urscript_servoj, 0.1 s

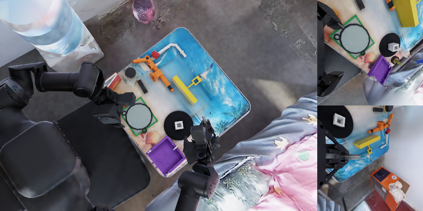R joints -17 -53 40 -100 -17 22 23, 520 -218 186, 60 49 -64, 79 -49 36, 14. L joints 1 31 -31 -123 49 76 3, 268 31 103, 12 -55 -83, -69 -65 33, 105. Camera 313 -153 1497, 7 9 -99, 78 -62 0
servoj([-0.3018, -0.9179, 0.6963, -1.7394, -0.2926, 0.3890, 0.3988]) # right
rq_move(222) # right
servoj([0.0188, 0.5421, -0.5489, -2.1402, 0.8544, 1.3300, 0.0474]) # left
rq_move(0) # left

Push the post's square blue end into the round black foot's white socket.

servoj([-0.2611, -0.9355, 0.6688, -1.7521, -0.3256, 0.3510, 0.3799]) # right
rq_move(255) # right
servoj([-0.0607, 0.5583, -0.6351, -2.0730, 0.8906, 1.2781, 0.0359]) # left
